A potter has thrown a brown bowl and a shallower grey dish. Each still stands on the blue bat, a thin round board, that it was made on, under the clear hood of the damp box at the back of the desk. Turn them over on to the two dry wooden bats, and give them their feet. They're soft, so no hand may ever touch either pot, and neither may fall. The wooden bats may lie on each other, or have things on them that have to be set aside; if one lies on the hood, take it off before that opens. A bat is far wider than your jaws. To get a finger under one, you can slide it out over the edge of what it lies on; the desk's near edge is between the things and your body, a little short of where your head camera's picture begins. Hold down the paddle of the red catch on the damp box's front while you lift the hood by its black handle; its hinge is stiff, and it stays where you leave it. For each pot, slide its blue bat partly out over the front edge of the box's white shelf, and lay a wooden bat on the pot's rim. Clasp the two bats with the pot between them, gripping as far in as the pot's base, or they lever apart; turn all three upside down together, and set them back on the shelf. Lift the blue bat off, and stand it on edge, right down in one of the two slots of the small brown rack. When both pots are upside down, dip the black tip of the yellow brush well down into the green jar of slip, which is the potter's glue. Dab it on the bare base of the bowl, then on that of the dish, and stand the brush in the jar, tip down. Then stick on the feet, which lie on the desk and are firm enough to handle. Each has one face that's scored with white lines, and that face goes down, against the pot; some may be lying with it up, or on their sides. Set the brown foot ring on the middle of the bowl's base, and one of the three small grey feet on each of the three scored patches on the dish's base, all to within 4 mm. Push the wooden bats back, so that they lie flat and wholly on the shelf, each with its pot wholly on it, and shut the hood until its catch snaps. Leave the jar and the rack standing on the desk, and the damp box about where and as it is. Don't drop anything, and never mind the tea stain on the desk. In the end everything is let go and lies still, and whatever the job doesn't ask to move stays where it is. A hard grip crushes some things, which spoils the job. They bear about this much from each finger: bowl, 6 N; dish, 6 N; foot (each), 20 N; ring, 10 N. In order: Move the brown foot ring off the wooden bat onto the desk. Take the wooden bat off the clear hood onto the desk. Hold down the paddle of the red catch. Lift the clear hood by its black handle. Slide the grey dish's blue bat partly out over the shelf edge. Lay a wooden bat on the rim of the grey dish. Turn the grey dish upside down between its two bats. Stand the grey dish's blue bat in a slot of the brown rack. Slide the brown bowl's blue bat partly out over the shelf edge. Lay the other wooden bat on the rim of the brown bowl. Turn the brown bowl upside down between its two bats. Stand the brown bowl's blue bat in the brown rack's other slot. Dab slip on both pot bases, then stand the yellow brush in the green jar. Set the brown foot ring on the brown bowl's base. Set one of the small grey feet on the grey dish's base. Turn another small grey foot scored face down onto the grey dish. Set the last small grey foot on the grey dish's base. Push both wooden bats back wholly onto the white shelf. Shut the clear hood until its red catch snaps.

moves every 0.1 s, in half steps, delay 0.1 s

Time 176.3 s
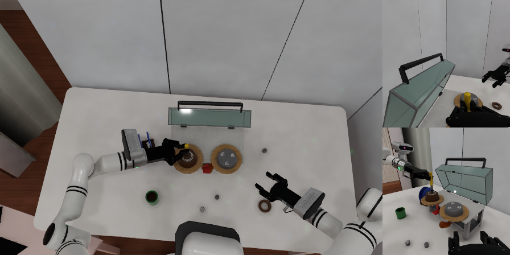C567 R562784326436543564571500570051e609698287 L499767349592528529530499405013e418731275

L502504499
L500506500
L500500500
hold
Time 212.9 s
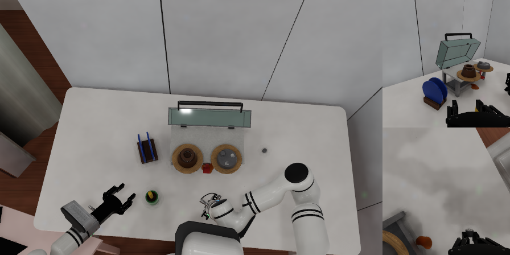C567 R516804311490595530445520419015e571705304 L449781317560538570576500435045e411724214

R518416597547514547500
R529412588545520548500
R545414574543524549500
R554416564541526550500
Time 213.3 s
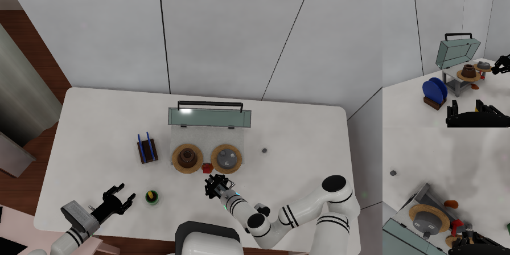C567 R517785330464570562428522434015e594709294 L449781317560538570576500435045e411724214

R569436553540526548500
R575454548542528547500
R575496544542526541500
R564524542540524537500
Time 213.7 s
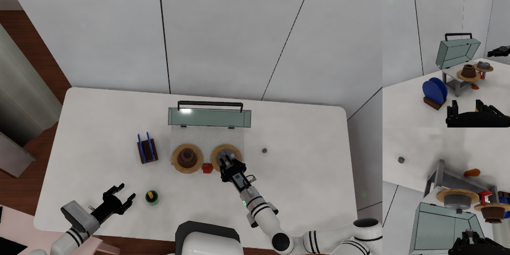C567 R528772342459535584412510453015e610718272 L449781317560538570576500435045e411724214

R537538530529516522500
R513530525521508513500
R499516513510504509500
R493502503
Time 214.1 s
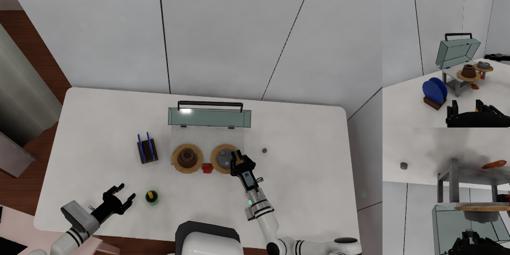C567 R539779350467507594406500467015e601732262 L449781317560538570576500435045e411724214

R494496501
R501498502
hold
R500512500
R500524500
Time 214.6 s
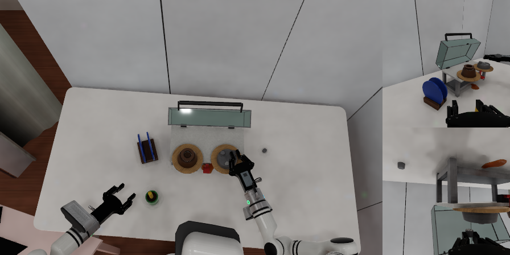C567 R538779350467506594406500467015e599734262 L449781317560538570576500435045e411724214

R497522497
R495514498
R496510500
R496506500
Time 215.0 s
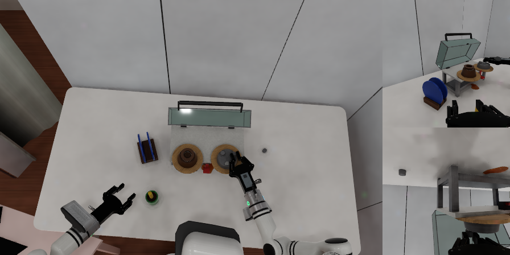C567 R539783350467506594406500467015e596735262 L449781317560538570576500435045e411724214

hold
hold
R497500499500498500514
R497500499500498500510
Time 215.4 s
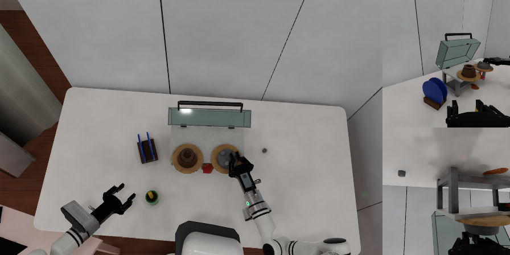C567 R538783350467506594406500467017e596736262 L449781317560538570576500435045e411724214

R500500500500500500505
hold
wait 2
R504488498
R505478496
